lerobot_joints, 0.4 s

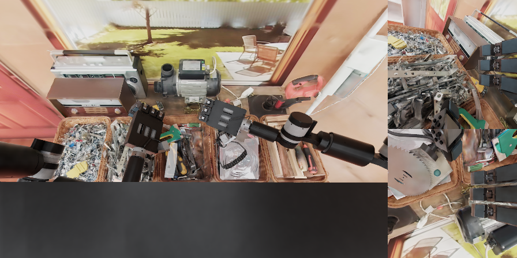R joints 129 -44 -157 -96 -13 4 30, 433 -107 150, 41 -27 -87, -84 -48 -24, 45, tips -111 -63 133, -111 -114 133, -87 -133 133, -64 -153 126. L joints -99 -72 -4 88 -104 93 -61, 363 192 185, 9 54 -84, 85 39 34, 74, tips -112 56 137, -129 138 136, -106 159 136, -81 178 128. Torso joints 109. Base. Head 0 63. Camera 42 0 864, 45 -1 -89, 0 -100 1
{"right_j1.pos": 129.4, "right_j2.pos": -43.7, "right_j3.pos": -156.7, "right_j4.pos": -96.3, "right_j5.pos": -13.2, "right_j6.pos": 3.6, "right_j7.pos": 29.9, "right_grip.pos": 40, "right_thumb_x.pos": -110.9, "right_thumb_y.pos": -62.7, "right_thumb_z.pos": 132.7, "right_index_x.pos": -110.8, "right_index_y.pos": -114.0, "right_index_z.pos": 132.6, "right_middle_x.pos": -86.9, "right_middle_y.pos": -133.5, "right_middle_z.pos": 132.7, "right_ring_x.pos": -64.3, "right_ring_y.pos": -153.5, "right_ring_z.pos": 126.0, "left_j1.pos": -98.6, "left_j2.pos": -72.3, "left_j3.pos": -4.3, "left_j4.pos": 88.4, "left_j5.pos": -103.8, "left_j6.pos": 93.3, "left_j7.pos": -60.6, "left_grip.pos": 65, "left_thumb_x.pos": -112.0, "left_thumb_y.pos": 56.1, "left_thumb_z.pos": 137.2, "left_index_x.pos": -129.1, "left_index_y.pos": 137.7, "left_index_z.pos": 135.7, "left_middle_x.pos": -105.7, "left_middle_y.pos": 159.4, "left_middle_z.pos": 135.8, "left_ring_x.pos": -81.3, "left_ring_y.pos": 178.4, "left_ring_z.pos": 128.0, "t1.pos": 108.8, "forward.pos": 0.0, "left.pos": 0.0, "turn_left.pos": 0.0, "pan.pos": 0.1, "tilt.pos": 63.0}

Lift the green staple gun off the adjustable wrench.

{"right_j1.pos": 129.4, "right_j2.pos": -43.7, "right_j3.pos": -156.7, "right_j4.pos": -96.3, "right_j5.pos": -13.2, "right_j6.pos": 3.6, "right_j7.pos": 29.9, "right_grip.pos": 39, "right_thumb_x.pos": -110.8, "right_thumb_y.pos": -62.8, "right_thumb_z.pos": 132.6, "right_index_x.pos": -110.5, "right_index_y.pos": -113.7, "right_index_z.pos": 132.5, "right_middle_x.pos": -86.8, "right_middle_y.pos": -133.4, "right_middle_z.pos": 132.7, "right_ring_x.pos": -64.0, "right_ring_y.pos": -153.0, "right_ring_z.pos": 125.9, "left_j1.pos": -98.7, "left_j2.pos": -86.0, "left_j3.pos": -14.7, "left_j4.pos": 71.3, "left_j5.pos": -105.5, "left_j6.pos": 87.2, "left_j7.pos": -56.3, "left_grip.pos": 65, "left_thumb_x.pos": -111.8, "left_thumb_y.pos": 56.6, "left_thumb_z.pos": 137.0, "left_index_x.pos": -128.8, "left_index_y.pos": 137.4, "left_index_z.pos": 135.6, "left_middle_x.pos": -106.2, "left_middle_y.pos": 160.0, "left_middle_z.pos": 135.7, "left_ring_x.pos": -81.1, "left_ring_y.pos": 178.1, "left_ring_z.pos": 127.9, "t1.pos": 108.8, "forward.pos": 0.0, "left.pos": 0.0, "turn_left.pos": 0.0, "pan.pos": 0.0, "tilt.pos": 63.0}
